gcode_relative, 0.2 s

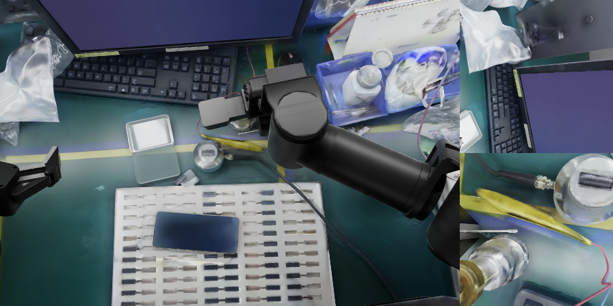R 413 -52 14, 0 -1 -100, 99 11 0, 3. L 357 334 238, 79 -20 -58, -26 -97 -2, 107. Camera 158 47 848, 24 -2 -97, -9 -100 0

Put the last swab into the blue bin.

T1 G91 G1 X1.6 Y-0.2 Z1.0 A-0.1 B-0.2 C0.0 S0.0
